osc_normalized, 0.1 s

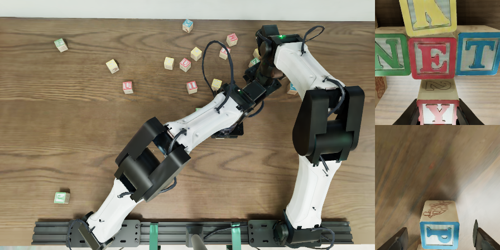R 440 -210 40, 1 -1 -100, -83 -55 -1, 53. L 293 -87 38, 1 -1 -100, 0 -100 1, 29. Camera 62 34 787, 32 -2 -95, 0 -100 2

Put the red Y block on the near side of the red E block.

[-0.002, -0.004, -0.009, 0.000, 0.000, 0.000, -0.07, 0.010, 0.001, -0.006, 0.000, 0.000, 0.000, 0.62]
